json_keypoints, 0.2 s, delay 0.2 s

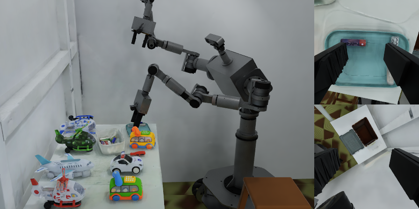R 416 -404 373, 31 3 -95, 65 -73 19, 72. L 602 129 54, 33 -3 -94, -9 -100 0, 57. Camera 1057 1743 766, -32 -88 -34, -94 34 0
{"right": {"points": [379.2, -407.9, 486.7, 386.2, -370.7, 363.9, 446.2, -438.0, 381.3]}, "left": {"points": [562.3, 132.5, 167.8, 598.3, 90.7, 54.5, 605.0, 167.0, 54.5]}}

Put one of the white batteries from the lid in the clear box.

{"right": {"points": [379.4, -407.7, 486.8, 386.2, -370.7, 363.9, 446.2, -438.1, 381.3]}, "left": {"points": [493.2, 84.5, 152.1, 544.9, 43.0, 45.1, 550.0, 118.5, 45.0]}}
